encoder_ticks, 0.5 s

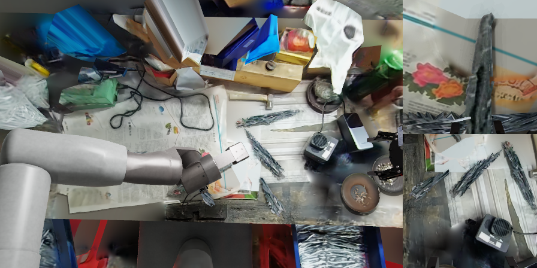R joints 1 98 -19 -89 37 -7 74, 323 -411 259, 1 49 -87, 99 -10 -4, 70. L joints -71 8 118 -89 -119 50 42, 278 -5 21, 0 0 -100, -87 -50 0, 36. Camera 219 -18 932, 21 1 -98, 3 -100 0
2057,3162,1835,1030,2471,1966,2896,70,1245,2136,3388,1040,697,2612,2531,36

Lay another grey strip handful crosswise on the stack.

2057,3162,1835,1030,2471,1966,2896,70,1182,2228,3384,945,742,2656,2483,36
